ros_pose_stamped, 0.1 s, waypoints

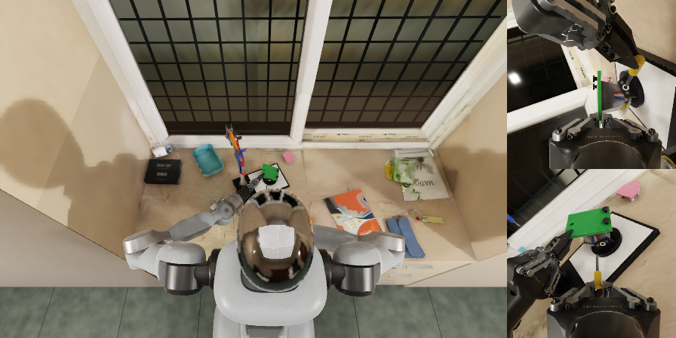R 434 -9 51, 77 28 -57, -13 -81 -57, 11. L 525 3 97, 77 -61 -20, 5 37 -93, 6. Camera -151 26 1309, 50 2 -86, 0 -100 -2
right_pose: {position: {x: 0.4338, y: -0.0095, z: 0.0513}, orientation: {x: -0.867, y: 0.187, z: -0.390, w: 0.247}}
right_gripper: {position: 0.0111}
left_pose: {position: {x: 0.5254, y: 0.0035, z: 0.0974}, orientation: {x: -0.220, y: 0.743, z: -0.519, w: 0.362}}
left_gripper: {position: 0.0060}

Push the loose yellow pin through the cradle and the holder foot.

right_pose: {position: {x: 0.4342, y: -0.0097, z: 0.0515}, orientation: {x: -0.866, y: 0.185, z: -0.391, w: 0.249}}
right_gripper: {position: 0.0000}
left_pose: {position: {x: 0.5290, y: 0.0089, z: 0.0923}, orientation: {x: -0.251, y: 0.710, z: -0.564, w: 0.338}}
left_gripper: {position: 0.0000}
